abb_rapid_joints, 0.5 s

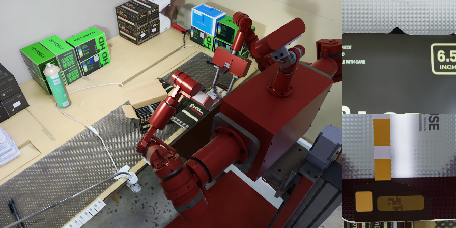R joints 157 -77 -109 -91 69 134 -38, 342 -204 110, -3 34 -94, 100 7 0, 73. L joints -130 -108 154 -103 -36 96 -3, 330 -68 106, 5 -57 -82, -100 -8 -1, 85. Camera -249 627 977, 52 -45 -72, -66 -75 0
T_ROB_R: MoveAbsJ [156.6,-77.4,-108.8,-90.8,69.3,134.3,-38.1], vmax, fine, tool0;
T_ROB_R: g_MoveTo 72.8;
T_ROB_L: MoveAbsJ [-130.4,-107.6,154.0,-103.4,-36.5,95.8,-2.7], vmax, fine, tool0;
T_ROB_L: g_MoveTo 84.8;

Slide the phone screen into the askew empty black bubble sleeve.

T_ROB_R: MoveAbsJ [156.9,-77.8,-109.2,-90.6,69.0,134.4,-37.8], vmax, fine, tool0;
T_ROB_R: g_MoveTo 31.6;
T_ROB_L: MoveAbsJ [-130.3,-107.8,153.7,-103.5,-36.4,95.6,-2.8], vmax, fine, tool0;
T_ROB_L: g_MoveTo 43.7;
